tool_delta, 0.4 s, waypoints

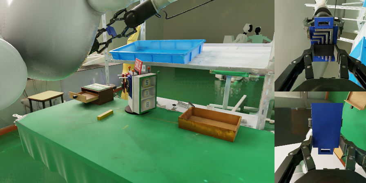R -126 -25 961, -85 46 25, 45 89 -11, 60. L -134 -16 994, 88 -46 -10, 45 88 -12, 46. Camera 422, 0 28 96, 100 0 0

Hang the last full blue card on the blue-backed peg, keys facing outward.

R499500500500500499491 L500500500500500500487
